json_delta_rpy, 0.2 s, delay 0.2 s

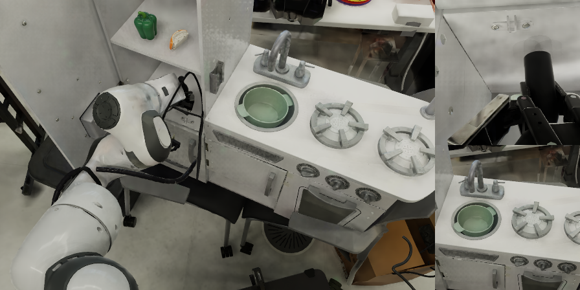R 859 -33 238, 58 -48 -66, 64 77 0, 30. Camera 207 12 1034, 51 -11 -86, -21 -98 0

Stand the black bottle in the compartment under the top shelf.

{"arm": {"position": {"x": -0.1, "y": 0.6, "z": -0.4}, "grip": 0.01}}
